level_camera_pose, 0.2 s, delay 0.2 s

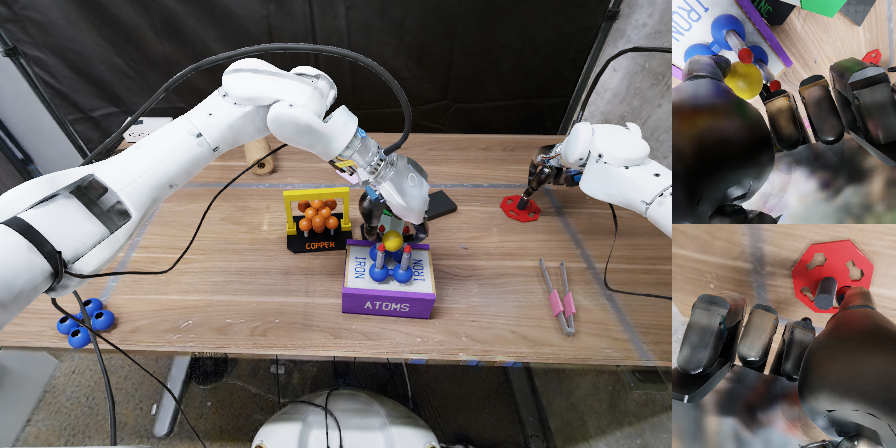R 460 570 634, -1 100 0, -55 -1 -83, 38, tips -24 -136 242, -22 -187 243, -3 -138 146, 20 -138 142, 36 -148 131. L 95 474 411, -7 98 17, 100 6 8, 35, tips -31 145 230, -32 190 231, -6 148 137, 11 154 131, 27 162 117. Camera 631, -1 73 68, 100 1 0
R615642409499600500445499417038t500500500i500500500m500500500r500500500l500500500 L524619353493598517600506508035t500500500i500500500m500500500r500500500l500500500

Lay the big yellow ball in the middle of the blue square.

R615642409499600500444499417041t500499500 L524623352493598517600506507026
